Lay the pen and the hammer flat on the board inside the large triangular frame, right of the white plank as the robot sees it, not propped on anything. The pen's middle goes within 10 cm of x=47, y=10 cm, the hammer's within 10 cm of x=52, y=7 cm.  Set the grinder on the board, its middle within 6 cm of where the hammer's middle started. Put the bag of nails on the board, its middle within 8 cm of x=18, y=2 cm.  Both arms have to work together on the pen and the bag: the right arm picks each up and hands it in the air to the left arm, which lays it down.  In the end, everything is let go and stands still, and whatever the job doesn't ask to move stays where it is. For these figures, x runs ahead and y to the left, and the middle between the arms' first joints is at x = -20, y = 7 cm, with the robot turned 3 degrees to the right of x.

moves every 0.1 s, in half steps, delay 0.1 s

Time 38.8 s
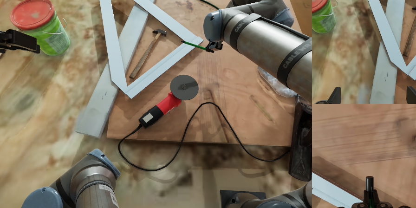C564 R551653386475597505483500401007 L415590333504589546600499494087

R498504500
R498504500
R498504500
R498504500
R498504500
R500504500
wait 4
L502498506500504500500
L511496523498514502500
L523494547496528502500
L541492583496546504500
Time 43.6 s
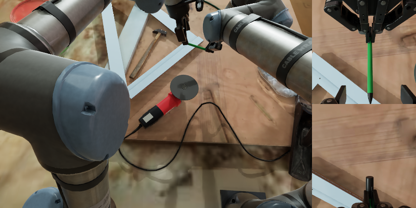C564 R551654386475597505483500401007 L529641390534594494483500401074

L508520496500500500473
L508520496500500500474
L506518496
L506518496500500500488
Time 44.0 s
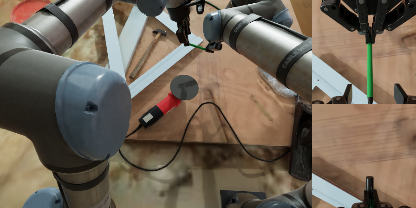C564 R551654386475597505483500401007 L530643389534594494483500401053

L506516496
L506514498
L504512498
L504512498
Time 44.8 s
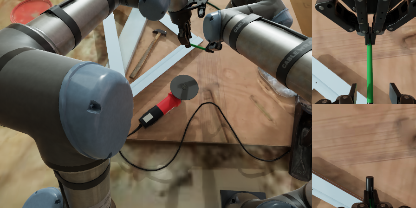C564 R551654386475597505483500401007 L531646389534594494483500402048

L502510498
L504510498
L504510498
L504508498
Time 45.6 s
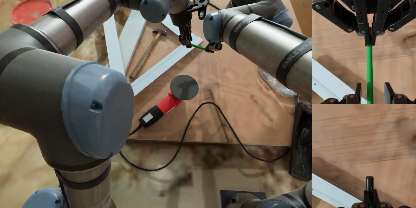C564 R551654386475597505483500401007 L532648389534594494483500402035

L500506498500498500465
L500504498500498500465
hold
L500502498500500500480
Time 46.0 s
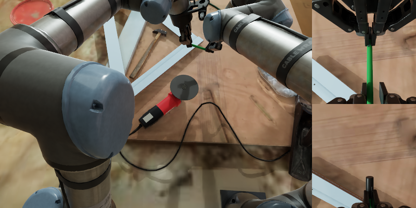C564 R551654386475597505483500401007 L532648389534594494483500401014

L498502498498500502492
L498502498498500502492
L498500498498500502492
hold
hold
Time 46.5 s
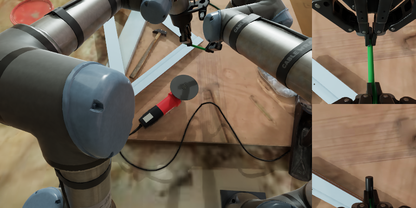C564 R551654386475597504483500401007 L532648389534594494483500401007

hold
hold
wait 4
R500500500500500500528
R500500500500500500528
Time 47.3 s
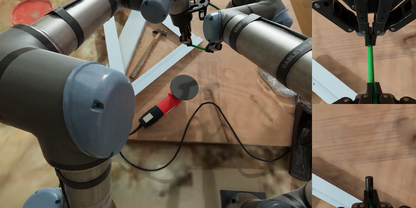C564 R551654386475597504483500401007 L532648389534594494483500401008

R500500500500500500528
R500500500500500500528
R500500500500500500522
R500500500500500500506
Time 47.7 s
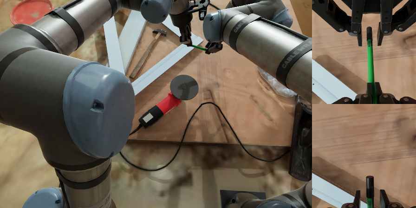C564 R551654386475597504483500401032 L532648389533594494483499401007

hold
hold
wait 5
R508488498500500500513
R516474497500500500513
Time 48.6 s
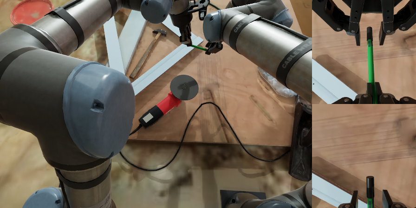C564 R551654386475597505483500401035 L532648389533594494483499401007

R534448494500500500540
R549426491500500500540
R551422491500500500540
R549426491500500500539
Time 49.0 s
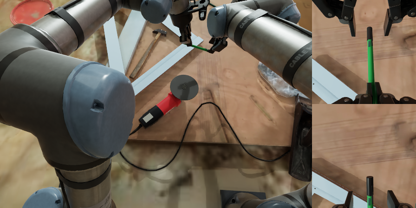C564 R554648385475597505483500401053 L532648389533594494483499401007

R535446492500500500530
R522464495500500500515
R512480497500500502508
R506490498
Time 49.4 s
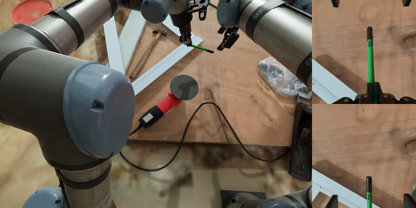C564 R559641385475597505483500402086 L532648389533594494483499401007

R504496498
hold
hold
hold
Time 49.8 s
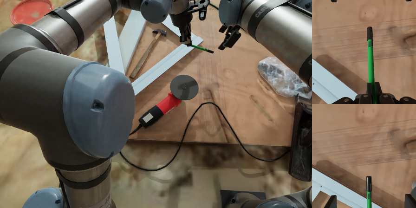C564 R559640384474597505483500402087 L532648389533594494483499401007

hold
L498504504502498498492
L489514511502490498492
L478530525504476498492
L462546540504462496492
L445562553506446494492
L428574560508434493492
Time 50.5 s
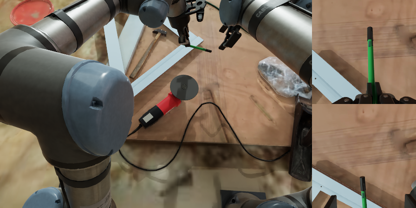C564 R559640384474596505483500402087 L530652391535594498491501400007

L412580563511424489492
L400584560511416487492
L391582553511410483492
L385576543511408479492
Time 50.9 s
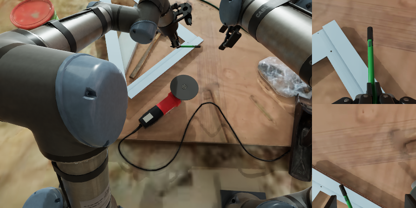C564 R559640384474596505483500402087 L521662399537592512522504402007

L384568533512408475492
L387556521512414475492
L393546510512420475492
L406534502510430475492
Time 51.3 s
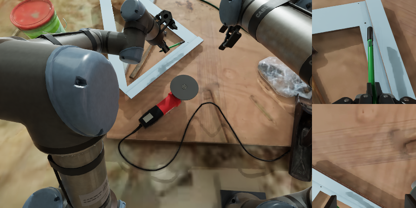C564 R559640384474596505483500402087 L507671403537588530557504418007

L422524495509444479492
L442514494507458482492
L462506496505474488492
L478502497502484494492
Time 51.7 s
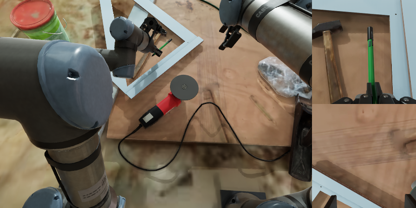C564 R559640384474596505483500402087 L497675403536583542576501435007

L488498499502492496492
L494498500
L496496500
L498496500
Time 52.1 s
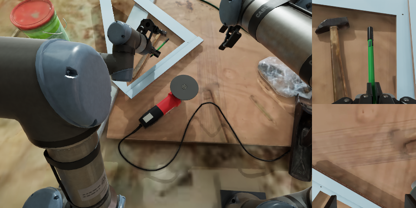C564 R560640384474596505483500402087 L495675403535582545579500438007

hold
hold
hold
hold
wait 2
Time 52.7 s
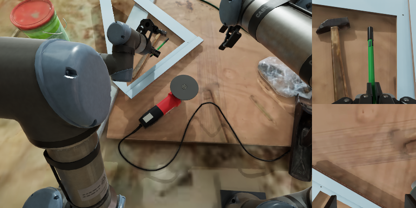C564 R560640384474596505483500402087 L495675403536582545579500439007

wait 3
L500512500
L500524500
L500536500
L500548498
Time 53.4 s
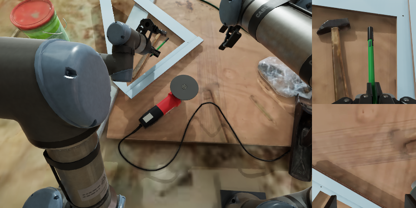C564 R560640384474596505483500402087 L495675403536582546579500439007

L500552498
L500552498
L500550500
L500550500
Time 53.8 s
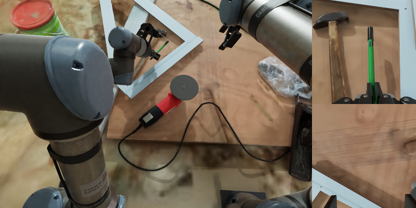C564 R560640384474596505483500402087 L495680403536582546579500439007

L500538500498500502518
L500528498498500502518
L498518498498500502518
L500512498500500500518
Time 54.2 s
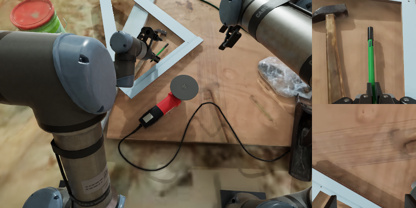C564 R560640384474596505483500402087 L495685403535582545579500439012

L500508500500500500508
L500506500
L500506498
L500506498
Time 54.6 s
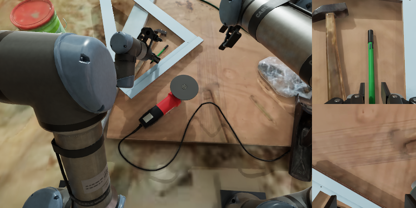C564 R560640384474596505483500402087 L495685403535582546579500439025

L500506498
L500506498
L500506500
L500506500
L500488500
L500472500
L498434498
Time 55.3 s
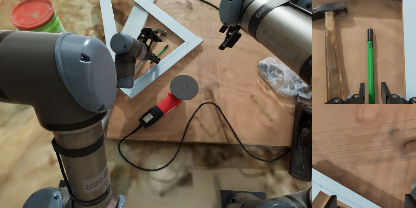C564 R560640384474596505483500402087 L495686403535582545579500439025

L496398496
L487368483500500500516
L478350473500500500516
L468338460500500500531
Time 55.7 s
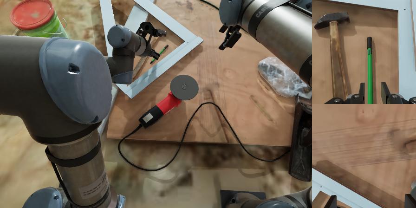C564 R560640384474596505483500402087 L494676402535582545579500439025

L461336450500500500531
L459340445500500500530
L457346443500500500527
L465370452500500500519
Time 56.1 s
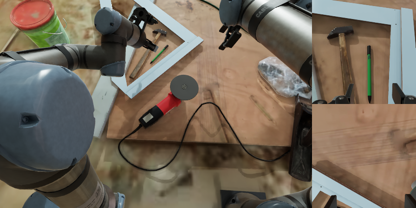C564 R560640384474596505483500402087 L490657397535582545579500439056

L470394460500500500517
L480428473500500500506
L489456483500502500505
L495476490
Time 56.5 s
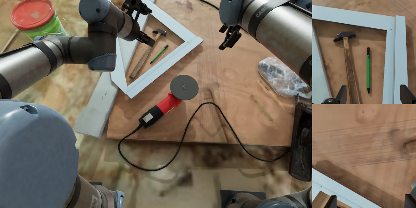C564 R560640384474596505483500402087 L487643392535582545579499439074

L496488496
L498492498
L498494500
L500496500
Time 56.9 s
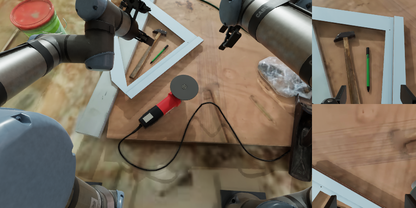C564 R560640384474596505483500402087 L486642391536582545579499438074

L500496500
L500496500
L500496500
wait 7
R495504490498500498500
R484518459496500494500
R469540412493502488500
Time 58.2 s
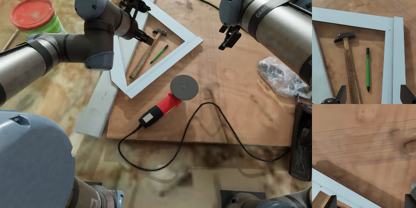C564 R559641384474597504483500402087 L486641391536582545579500438074

R460564361491504479500
R459584315492506473500
R467602284492506469500
R482612268494506468500
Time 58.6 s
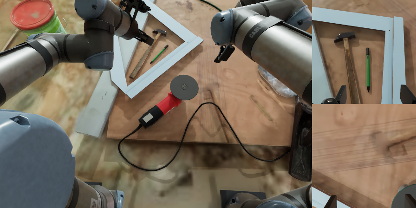C564 R555647370482598501481498402087 L486641391536582545579500438074

R500612276496506468500
R512602302498506470500
R517580349499504476500
R516554399501502484500
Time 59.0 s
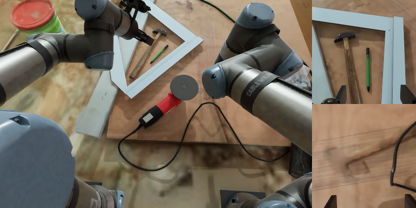C564 R553660343495600499479498402087 L486641391536582545579500438074

R512532441501502490500
R508518470
R505508486
R502504494
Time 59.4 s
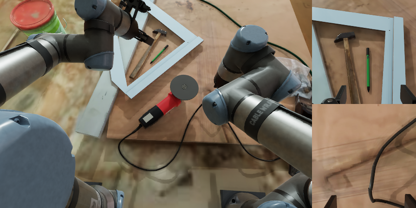C564 R555665334500600500478500402087 L486641391536582545579500438074

R502502496
hold
hold
R500512498500500500484
R500524500500500500483
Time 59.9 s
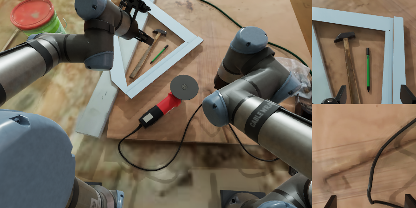C564 R555665333500600500478500403087 L486641391536582545579500438074

R500526500500500500483
R500534500
R500540500500500500467
R500544500500500500474
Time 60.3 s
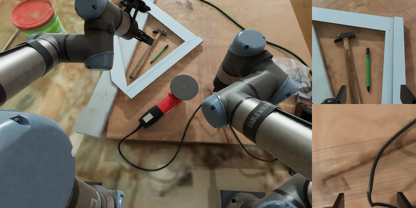C564 R555668333500600500478500403071 L486641391536582545579500438074

R500548500500500500475
R500542498500500500475
R500544498500500500484
R500544498
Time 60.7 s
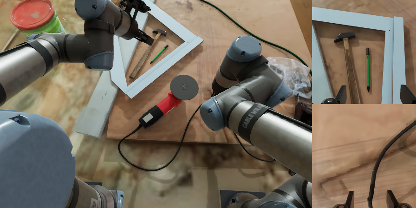C564 R555673333500600500478500403045 L486641391536582545579500438074

R500538500
R500528500500500500460
R502518500500500500460
R502510500500500500460
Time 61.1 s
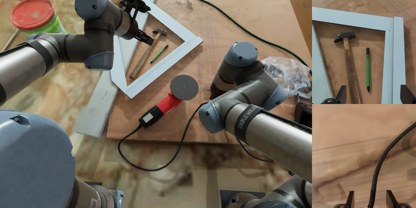C564 R555677333500600500478500402045 L486641391536582545579500438074

R502506498
R502504498500500500465
R502502498500500500480
R500502500500500500493
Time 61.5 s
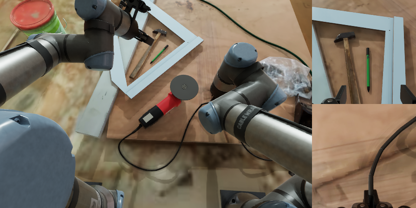C564 R555678333500600500478500402007 L486641391536582545579500438074

R500500500500500500493
R500500500500500500494
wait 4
R499498488
R495494478
R494494472
R492494463
